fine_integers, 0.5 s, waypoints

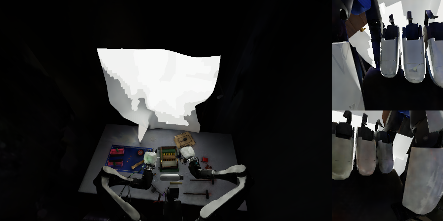R 425 -108 78, 14 77 -63, -97 -3 -25, 15, tips 44 93 67, 46 51 73, 26 76 6, 41 75 -7, 54 72 -21. L 426 94 71, 38 -62 -69, 86 -3 50, 22, tips 45 -94 67, 45 -46 69, 25 -71 7, 30 -78 -18, 50 -69 -22. Camera -42 23 1209, 64 -3 -77, -3 -100 1
42473,-10823,7803,-17525,15120,5621,1530,4409,9257,6729,4636,5093,7332,2599,7568,647,4070,7456,-750,5434,7222,-2126,42624,9436,7067,18189,14625,-1284,2151,4546,-9378,6673,4455,-4579,6917,2537,-7109,664,2996,-7777,-1758,5039,-6895,-2170

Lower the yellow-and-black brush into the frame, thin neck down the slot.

42473,-10823,7803,-17525,15120,5621,0,4409,9274,6733,4636,5083,7336,2599,7568,647,4070,7456,-750,5434,7222,-2126,42688,8138,7192,18075,14754,-1206,0,4558,-9386,6657,4455,-4574,6919,2537,-7109,663,2999,-7779,-1755,5041,-6895,-2168
